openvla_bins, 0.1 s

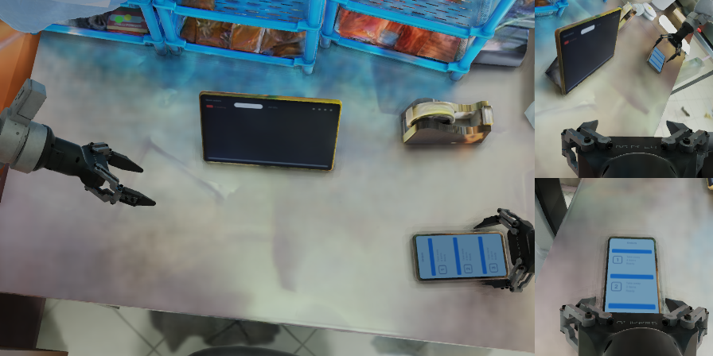R 391 145 1107, -50 27 82, -4 -96 29, 102. L -192 14 967, 78 31 55, 35 51 -79, 101. Camera 1119, 0 -29 -96

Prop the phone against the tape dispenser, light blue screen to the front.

127 128 130 128 128 128 255 128 128 128 128 128 128 255
